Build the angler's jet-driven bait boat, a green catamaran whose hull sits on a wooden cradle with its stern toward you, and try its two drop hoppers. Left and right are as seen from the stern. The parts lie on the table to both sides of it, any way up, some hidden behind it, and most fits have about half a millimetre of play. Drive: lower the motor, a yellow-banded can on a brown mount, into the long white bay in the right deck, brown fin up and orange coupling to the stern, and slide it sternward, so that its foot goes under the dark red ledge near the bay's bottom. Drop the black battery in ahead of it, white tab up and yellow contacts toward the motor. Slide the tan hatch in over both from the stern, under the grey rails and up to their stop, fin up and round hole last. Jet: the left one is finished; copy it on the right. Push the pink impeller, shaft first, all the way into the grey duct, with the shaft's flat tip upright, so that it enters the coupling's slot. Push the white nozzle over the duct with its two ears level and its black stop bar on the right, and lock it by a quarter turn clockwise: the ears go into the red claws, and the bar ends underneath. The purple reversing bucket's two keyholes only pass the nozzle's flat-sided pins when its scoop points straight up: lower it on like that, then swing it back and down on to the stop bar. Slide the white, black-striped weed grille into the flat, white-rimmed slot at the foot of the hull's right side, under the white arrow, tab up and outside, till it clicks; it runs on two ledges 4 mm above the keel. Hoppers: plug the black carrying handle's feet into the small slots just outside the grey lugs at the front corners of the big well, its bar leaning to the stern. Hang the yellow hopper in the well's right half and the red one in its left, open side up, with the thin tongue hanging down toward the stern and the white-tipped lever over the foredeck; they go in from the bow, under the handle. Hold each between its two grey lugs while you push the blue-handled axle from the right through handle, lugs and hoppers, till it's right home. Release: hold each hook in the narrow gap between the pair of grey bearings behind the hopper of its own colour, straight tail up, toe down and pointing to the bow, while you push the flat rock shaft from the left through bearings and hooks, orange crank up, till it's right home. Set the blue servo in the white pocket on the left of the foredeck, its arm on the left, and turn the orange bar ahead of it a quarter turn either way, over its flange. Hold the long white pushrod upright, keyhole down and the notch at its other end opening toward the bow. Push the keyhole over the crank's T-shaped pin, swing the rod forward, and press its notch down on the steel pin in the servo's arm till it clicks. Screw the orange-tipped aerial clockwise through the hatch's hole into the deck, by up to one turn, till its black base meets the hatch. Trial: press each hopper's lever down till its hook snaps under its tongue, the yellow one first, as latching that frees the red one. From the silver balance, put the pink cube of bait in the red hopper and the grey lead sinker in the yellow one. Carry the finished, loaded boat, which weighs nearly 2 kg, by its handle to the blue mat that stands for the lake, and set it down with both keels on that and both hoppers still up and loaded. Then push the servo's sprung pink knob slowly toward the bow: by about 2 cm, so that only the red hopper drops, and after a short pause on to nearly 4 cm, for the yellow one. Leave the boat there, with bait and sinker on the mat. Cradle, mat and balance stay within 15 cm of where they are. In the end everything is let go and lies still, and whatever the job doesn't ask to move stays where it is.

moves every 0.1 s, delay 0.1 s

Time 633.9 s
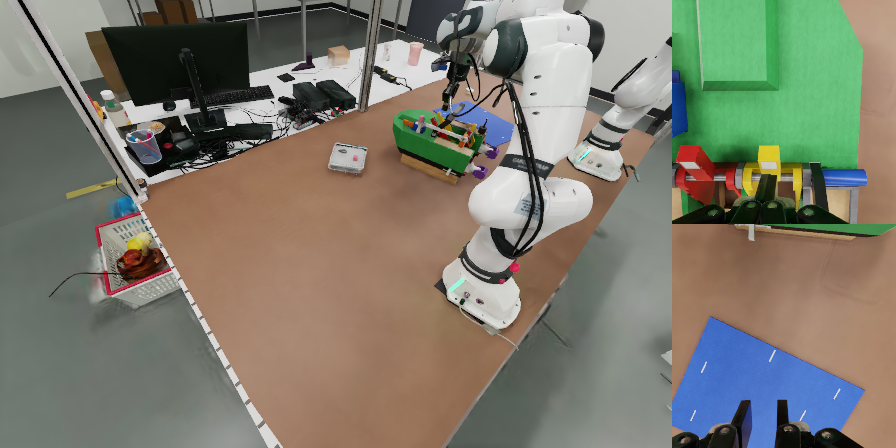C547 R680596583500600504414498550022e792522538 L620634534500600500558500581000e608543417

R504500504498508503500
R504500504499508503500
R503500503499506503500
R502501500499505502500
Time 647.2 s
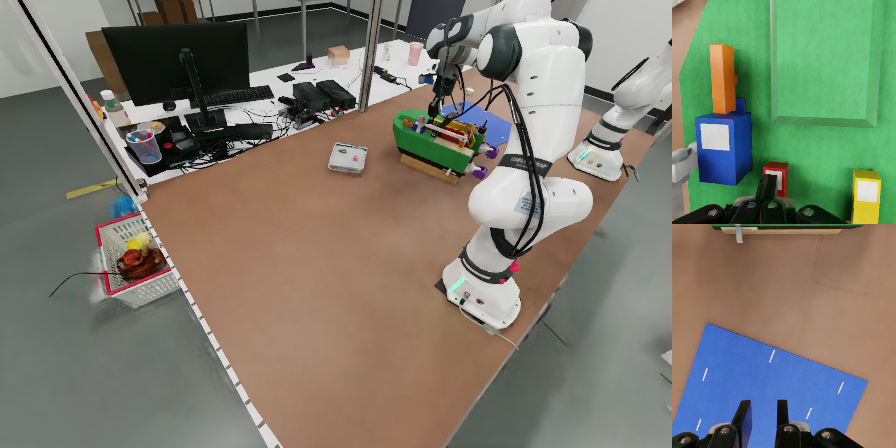C547 R682595585497600502419496558022e794522536 L605646524488598483557520580000e607546421

L499504498
L500504498
L500504498
L500504498
L500504498
L500504498
L500504498
L500504498
L501498498
L502492499
L504484500
L505476501
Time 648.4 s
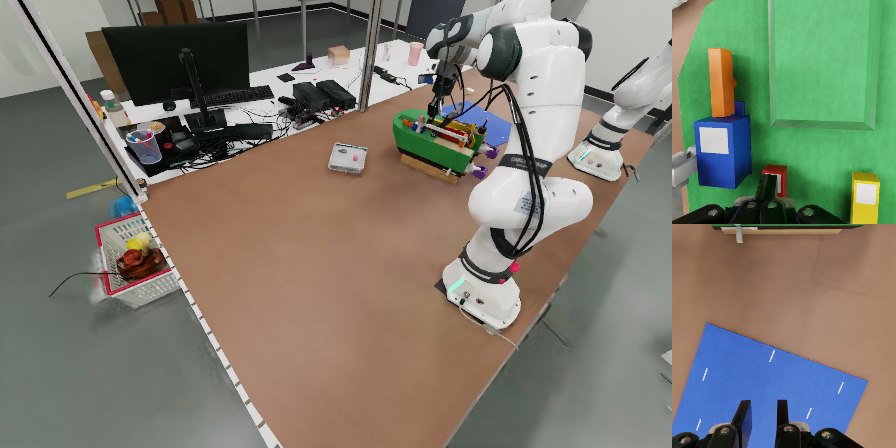C547 R682595585497600502419496558022e794522536 L605646524488598484557520579000e607546421

L506462502
L507449501
L502441498498504499538
L498437494498508498538
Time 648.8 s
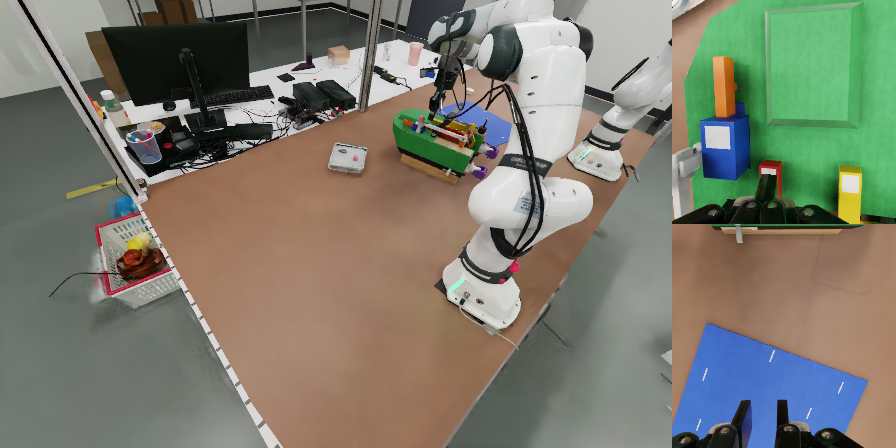C547 R682595585497600502419496558022e794522536 L606639527488598485558519579001e608546420

L483448487498513497535
L471461481499515495526
L466472478498515495517
L462483473498514495507
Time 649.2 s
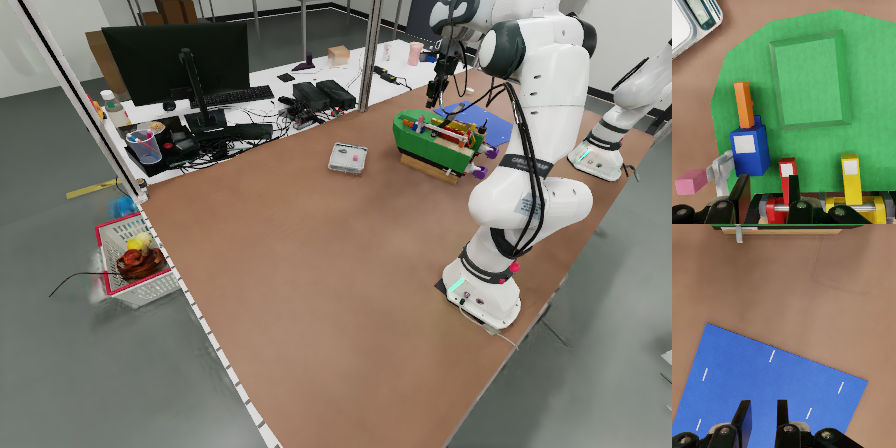C547 R682595585497600502419496558022e794522536 L602628528488598487567518572030e607544419

L463490472499514494500
L464494472500515494500
L478493475500510495500
L479494475501510495500
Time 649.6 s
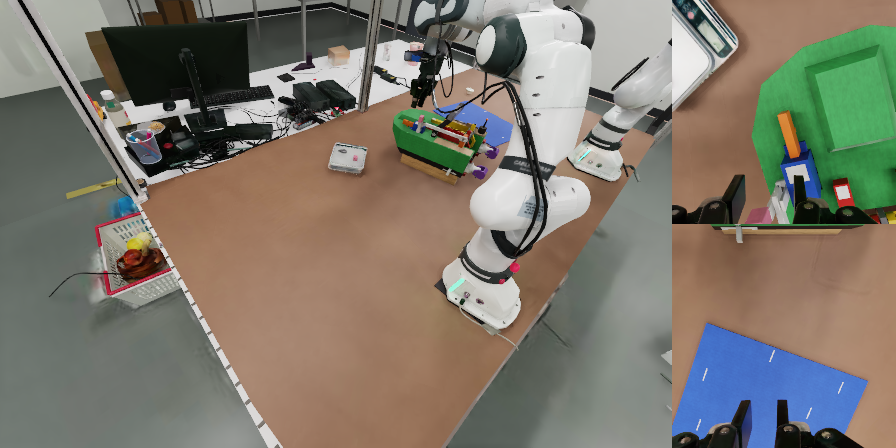C547 R682595585497600502419496558022e794522536 L585628524489599488579516560038e602541415

L478496475501511495500
L472498474501512494500
L480496477501508495500
L478497477501508495500
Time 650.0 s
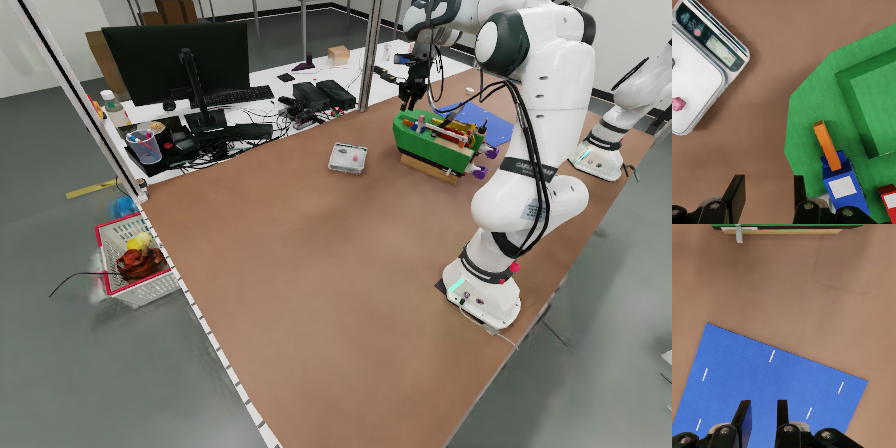C547 R682595585497600502419496558022e794522536 L575630520490599490586514550038e599538411

L477499477501510495500
L473501476502512494500
L483498479501508495500
L481500478501508495500
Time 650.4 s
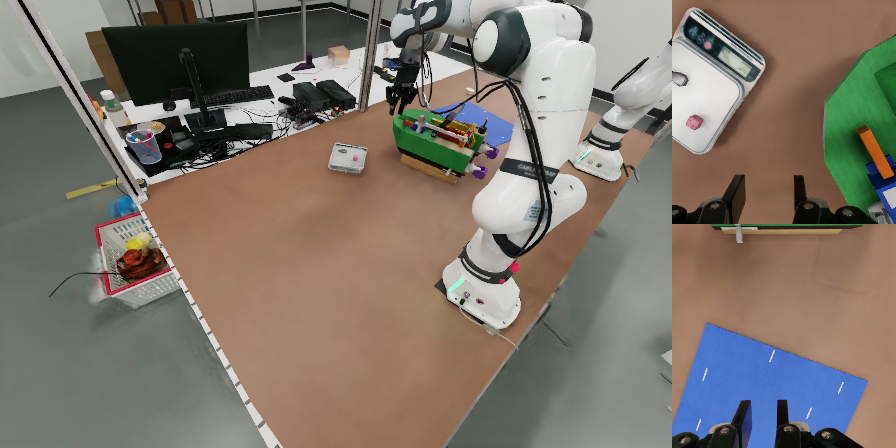C547 R682595585497600502419496558022e794522536 L564633516491599491591512540038e596537409

L480501479502509495500
L475504478502511495500
L483500480502508495500
L482502480502508495500
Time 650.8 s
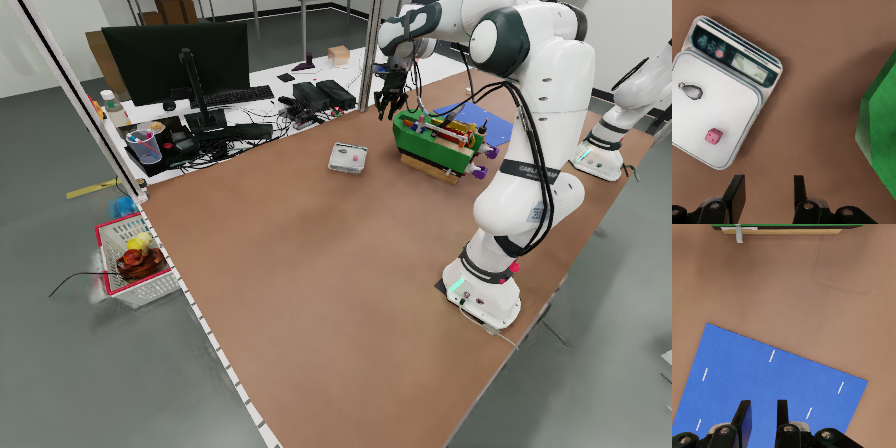C547 R682595585497600502419496558022e794522536 L554637513493599493595509531038e593537407

L481504481502509495500
L477507480502511495500
L485503483502508496500
L484507484502509495500
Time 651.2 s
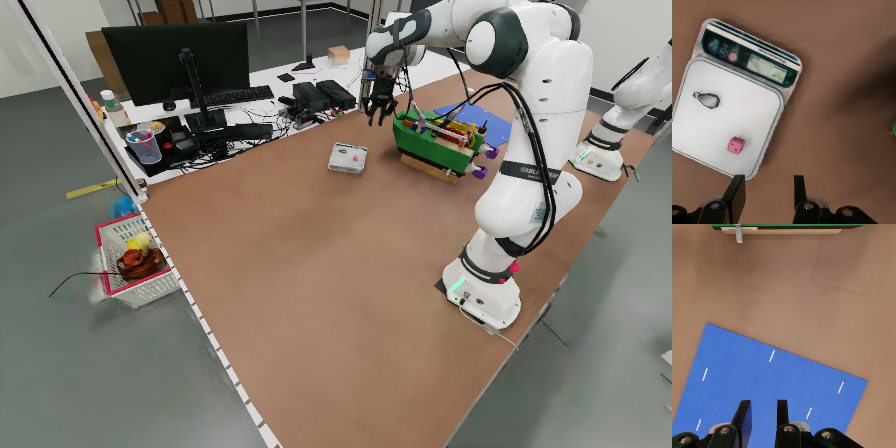C547 R682595585497600502419496558022e794522536 L545642509494600495598507520038e590537406

L483511485502510495500
L481514486502511495500
L485511488502508495500
L490512490502507496500
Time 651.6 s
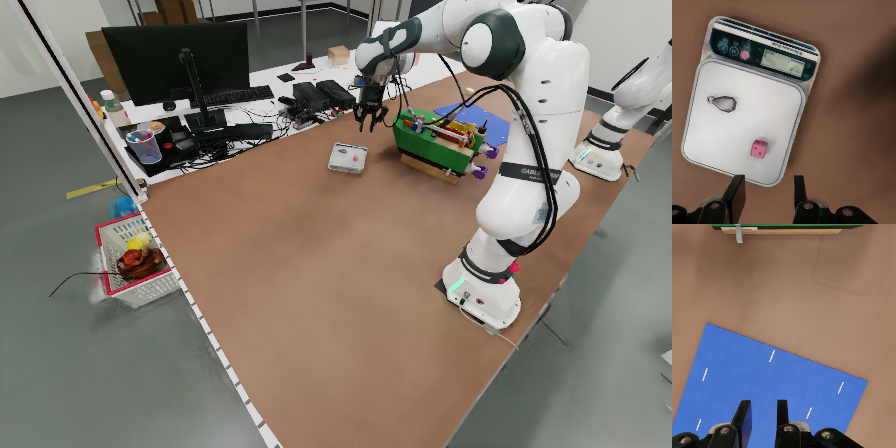C547 R682595585497600502419496558022e794522536 L537646506495600497599505511038e587537405

L496511493502507496500
L500510495502507496500
L502509495501506496500
L502506496501504496500
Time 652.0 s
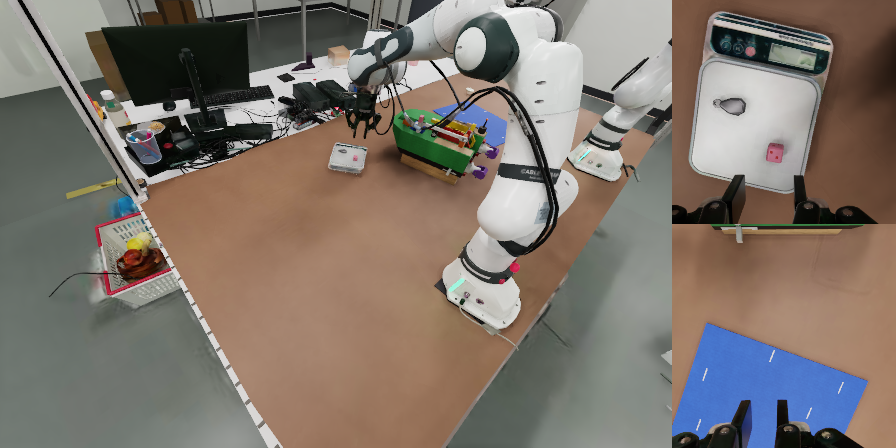C547 R682595585497600502419496558022e794522536 L532652503496600498600504502038e584539406

L503503496501503496500
L504501497502503496500
L504500497502502496500
L505501497502502496500
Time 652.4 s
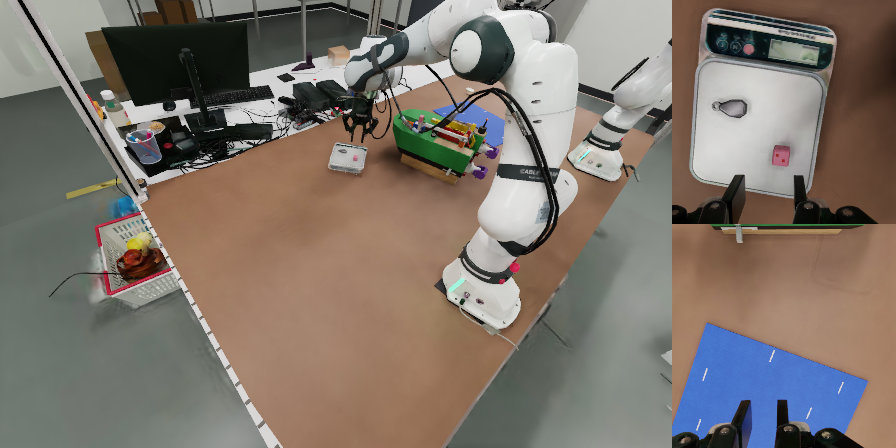C547 R682595585497600502419496558022e794522536 L529656503497600498600503496038e582540407

L505500497501502496500
L507498497501501497500
L508496498501500497500
L510494499501499497500
